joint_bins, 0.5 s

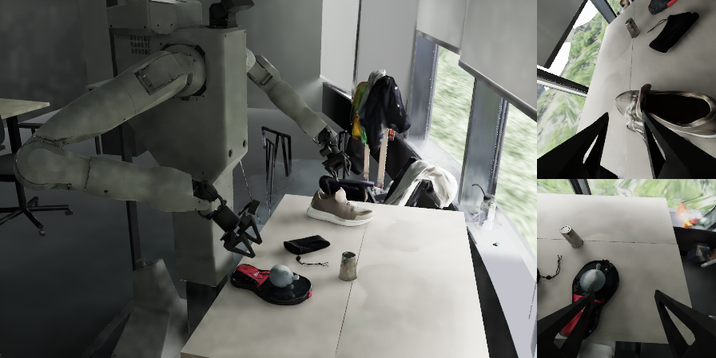R joints 52 -57 0 136 -55 -20 -32, 311 -289 203, 71 10 -69, 14 -99 0, 89. L joints -46 76 5 -93 6 -39 17, 396 469 173, 50 -69 -52, -80 -14 -58, 49. Torso joints -166. Base. Camera 823 -1559 910, -33 88 -34, 94 35 0

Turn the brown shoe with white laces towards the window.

128 128 132 127 128 128 128 255 87 117 176 123 131 123 145 142 127 128 128 128
